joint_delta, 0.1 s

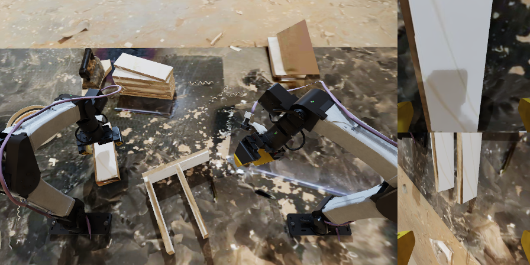R joints 42 81 79 -77 -41 19, 125 -142 241, -33 59 -73, 33 -65 -68, 94. L joints -11 91 63 -64 0 -31, 256 350 83, -3 1 -100, 35 -94 -2, 93. Camera -155 -11 859, 52 1 -85, 1 -100 -1

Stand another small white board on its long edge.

R500500500500500500501 L531499497519505552501
